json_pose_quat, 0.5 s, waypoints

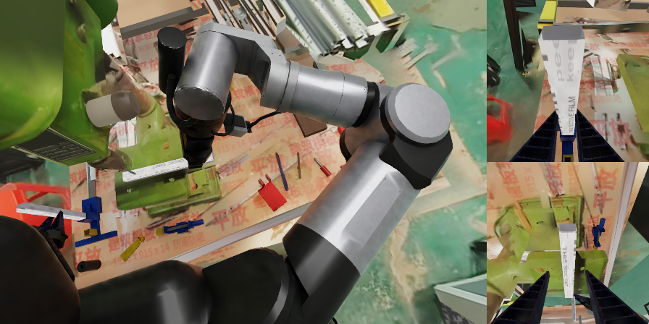R 314 -128 292, 2 34 -94, -100 10 1, 52. L 328 308 169, 89 -7 -46, -5 -100 4, 24. Camera 74 -247 843, 31 1 -95, -31 -94 -11
{"right": {"position": [0.314, -0.128, 0.292], "rotation": [0.124, -0.661, 0.730, 0.119], "gripper": 0.052}, "left": {"position": [0.328, 0.308, 0.169], "rotation": [0.032, 0.854, -0.013, 0.519], "gripper": 0.024}}

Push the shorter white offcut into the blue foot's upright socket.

{"left": {"position": [0.322, 0.303, 0.165], "rotation": [0.020, 0.846, -0.020, 0.533], "gripper": 0.000}}
